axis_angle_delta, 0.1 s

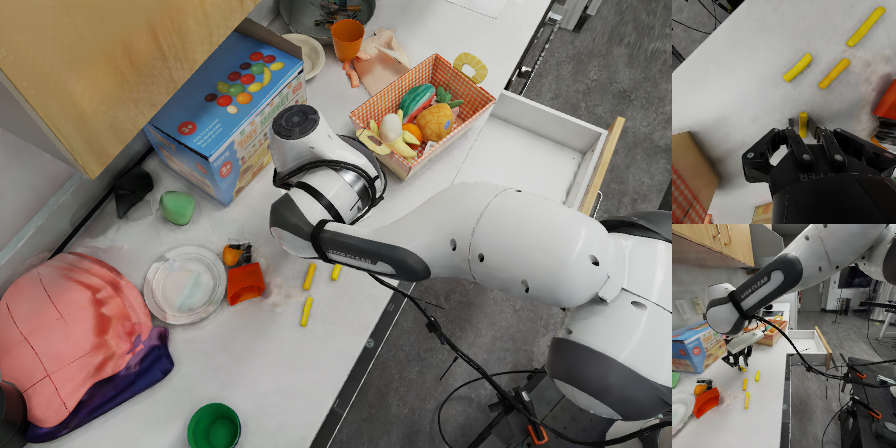R 706 194 20, -2 -3 -100, 23 97 -3, 34. Camera 348 439 906, 34 -29 -89, -65 -76 0

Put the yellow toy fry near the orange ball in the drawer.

position: 0.2 0.3 -0.7; rotation: 0.80 -0.54 0.26 1.9; gripper: 3.4
